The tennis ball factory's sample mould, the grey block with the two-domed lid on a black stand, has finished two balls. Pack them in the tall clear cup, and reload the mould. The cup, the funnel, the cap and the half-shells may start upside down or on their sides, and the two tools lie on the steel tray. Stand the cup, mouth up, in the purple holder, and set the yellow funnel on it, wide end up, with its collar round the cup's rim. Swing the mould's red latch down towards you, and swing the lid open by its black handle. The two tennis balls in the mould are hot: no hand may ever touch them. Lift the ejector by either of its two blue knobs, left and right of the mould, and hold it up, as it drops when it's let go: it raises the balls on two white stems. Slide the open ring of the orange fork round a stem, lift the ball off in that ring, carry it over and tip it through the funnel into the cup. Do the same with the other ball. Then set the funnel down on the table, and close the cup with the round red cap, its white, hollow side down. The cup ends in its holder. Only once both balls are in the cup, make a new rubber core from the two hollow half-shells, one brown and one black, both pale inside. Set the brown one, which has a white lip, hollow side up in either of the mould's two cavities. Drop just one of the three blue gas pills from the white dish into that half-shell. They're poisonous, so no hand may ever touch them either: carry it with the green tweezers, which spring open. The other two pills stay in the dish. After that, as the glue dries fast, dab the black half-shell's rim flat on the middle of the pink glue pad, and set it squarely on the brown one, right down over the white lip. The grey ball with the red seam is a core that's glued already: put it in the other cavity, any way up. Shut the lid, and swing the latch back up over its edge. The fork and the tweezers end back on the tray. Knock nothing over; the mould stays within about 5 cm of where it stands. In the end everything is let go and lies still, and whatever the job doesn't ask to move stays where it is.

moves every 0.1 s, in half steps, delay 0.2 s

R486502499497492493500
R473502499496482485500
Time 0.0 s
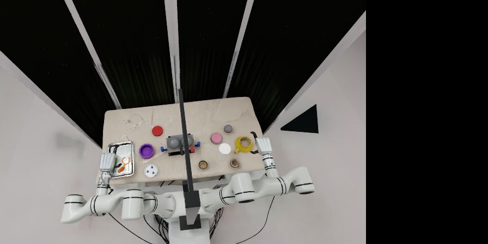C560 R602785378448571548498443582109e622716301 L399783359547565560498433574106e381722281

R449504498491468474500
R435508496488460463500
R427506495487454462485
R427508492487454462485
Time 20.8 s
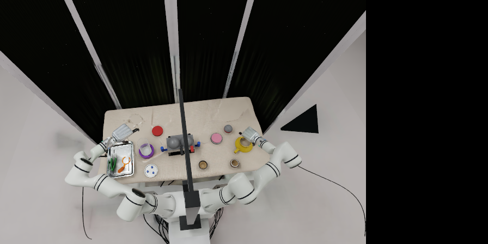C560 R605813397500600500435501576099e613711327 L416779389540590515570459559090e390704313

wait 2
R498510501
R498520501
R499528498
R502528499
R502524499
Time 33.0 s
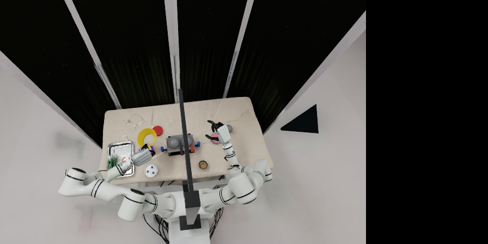C560 R533766393407510534505409541100e599756323 L441780364510578562598482507015e385703302

L466528489505496519490
L485532494501498507490
L497532500
L500532500
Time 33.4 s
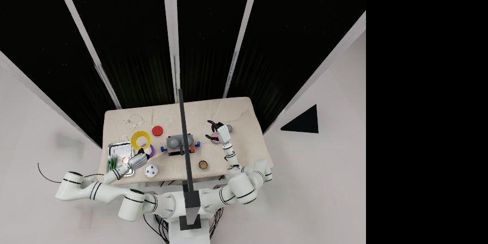C560 R533766393407510534505409541100e599756323 L432786361494574567600500509015e384702299

L503520500
L502508509
L500502518
L501498517
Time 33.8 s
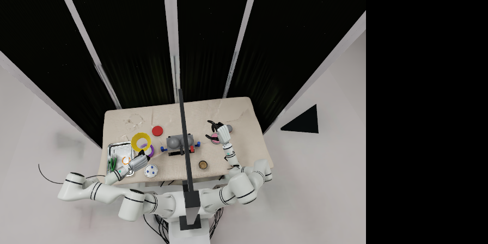C560 R533766393407510534505409541100e599756323 L431790362494575566600500509015e384706300

L502496512492500499490
L501496507484500500490
L498494510484500500490
L499494508483500498490
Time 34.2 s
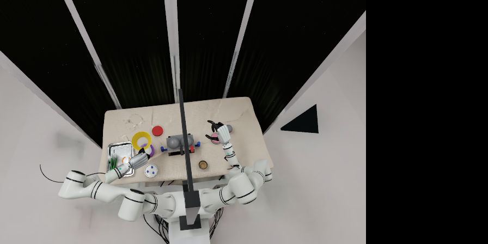C560 R533766393407510534505409541100e599756323 L432790364495578562600500509015e385704302

L499492508482500500490
L499492508483502501490
L498498501491502502490
L501506494
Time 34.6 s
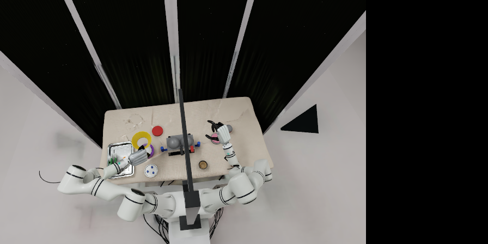C560 R533766393407510534505409541100e599756323 L432789366496586550600499509015e387698305

L499508493
L500504497
hold
hold
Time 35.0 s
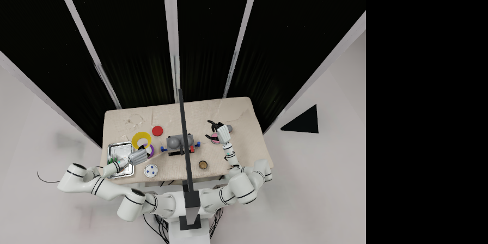C560 R533766393407510534505409541100e599756323 L431789365495586550600500509015e388697305

hold
L500502500499500498533
L500500500499500498533
L502500499500500500520
L502500499500500500506
hold
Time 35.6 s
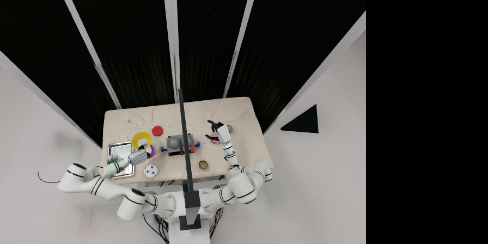C560 R533766393407510534505409541100e599756323 L432789365496587550600500509037e388697305

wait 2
R496506498501498494500 L499492496
R493510495500494487500 L501484492
R487520490501488476500 L502470483
R483526488503484469500 L501460476
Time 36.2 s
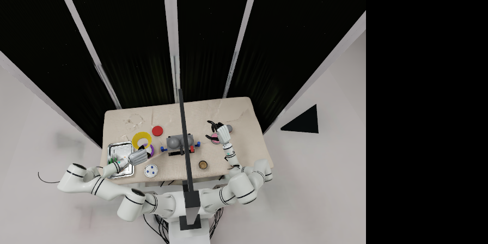C560 R533767393407514533500409541100e600754324 L432788364496587550600500509038e388695304

R479530486504482463500 L499464480
R479532486503482462500 L500474487
R472538481503476453500 L501486494
R468544477506474447500 L500494497
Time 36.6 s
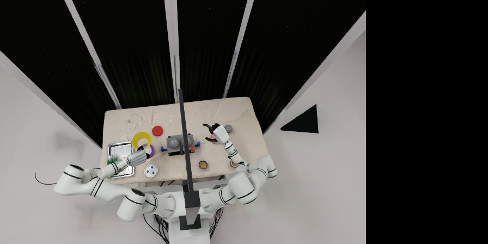C560 R529773390410536522473411537100e603745328 L432781360495587550600500509038e390689302

R467548475505472442460
R466550474504470438460
R464550475505468437461
R466550474504468438478
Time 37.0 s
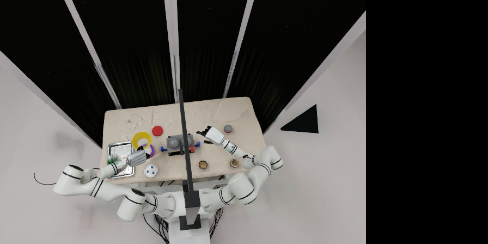C560 R522783385429570508433430524061e604730335 L432781360495587550600500509038e390688301

R471546477504474445494
R474538480505478452500
R480528485502484468500
R488516492502490480500
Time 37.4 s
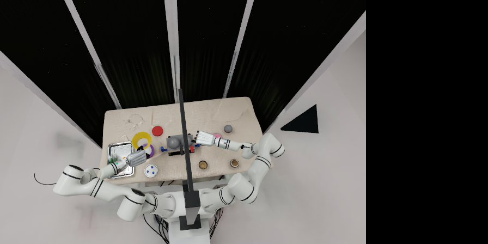C560 R516791381458591501410458508037e600715342 L432781360496587550600500509038e390688301

R497510497500496490500
hold
hold
hold
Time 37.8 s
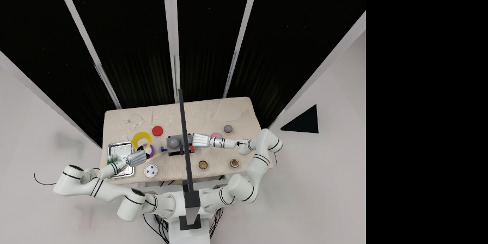C560 R514794379470595499405470502037e596709345 L432781360496587550600500509038e390688301

R493512498501492486500
R485522491503486472500
R480524485504484466500
R482526484504484466500
R487530490503486475500
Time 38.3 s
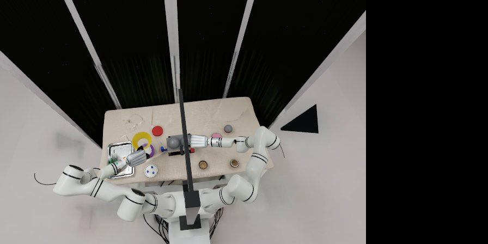C560 R512797378482598499402482496037e592706347 L432781360496587550600500509038e390688301

R489530493502490483500
R495524494501494489500
R496520495
R499518498
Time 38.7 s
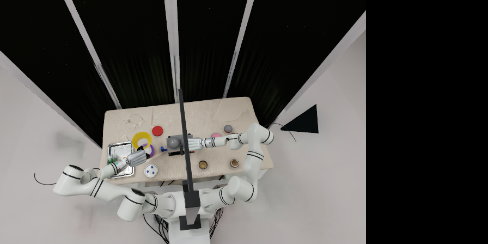C560 R510803376499600500401499487037e584702350 L432781360496587550600500509038e390688301

R499518498
R500516500
R500516497
R500516500
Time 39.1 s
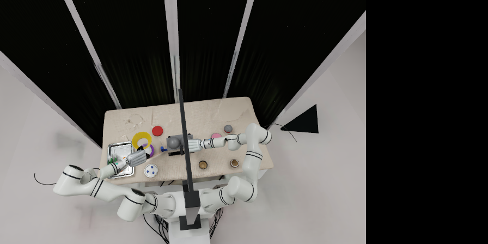C560 R510806376500600500401500487037e583704351 L432781360496587550600500509038e390688301

R499512498
R499506498500500500473
R499504498500500500473
R499502498498500501493
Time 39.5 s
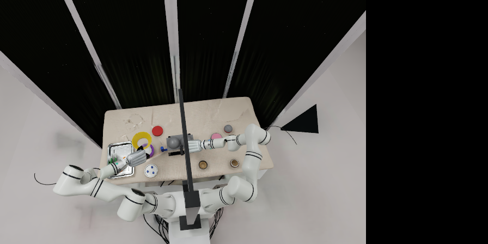C560 R510808376500600500401500487021e583706351 L432781360496587550600500509038e390688301

hold
hold
hold
hold
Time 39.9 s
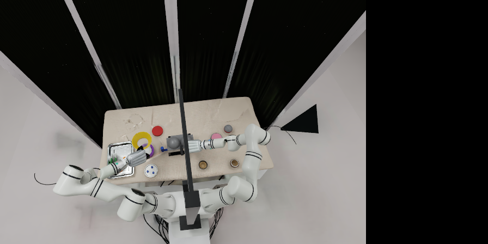C560 R510808376500600500401500486017e585708351 L432781360496587550600500509038e390688301

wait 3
R501506494514500501500
R500510490528500503500
R500512484529504504500
R500512484529504507500
R501514486528506509500
